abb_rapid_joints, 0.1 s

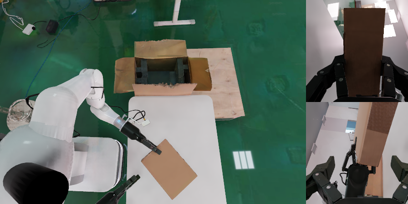R joints -6 -64 -22 63 -10 -70 4, 247 -33 195, 74 67 2, 9 -7 -99, 95. L joints -26 47 92 -73 -64 74 38, 352 91 185, 85 -53 -4, -4 -15 99, 46. Camera 320 61 1122, -1 31 -95, 100 4 0
T_ROB_R: MoveAbsJ [-6.4,-64.0,-21.5,62.5,-10.3,-69.9,4.0], vmax, fine, tool0;
T_ROB_R: g_MoveTo 94.6;
T_ROB_L: MoveAbsJ [-25.9,47.1,91.9,-73.4,-63.9,73.9,38.0], vmax, fine, tool0;
T_ROB_L: g_MoveTo 46.1;

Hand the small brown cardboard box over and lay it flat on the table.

T_ROB_R: MoveAbsJ [-8.1,-67.3,-22.2,61.6,-8.8,-68.8,5.3], vmax, fine, tool0;
T_ROB_L: MoveAbsJ [-20.4,58.3,89.4,-68.7,-67.2,78.9,38.4], vmax, fine, tool0;
T_ROB_L: g_MoveTo 2.9;
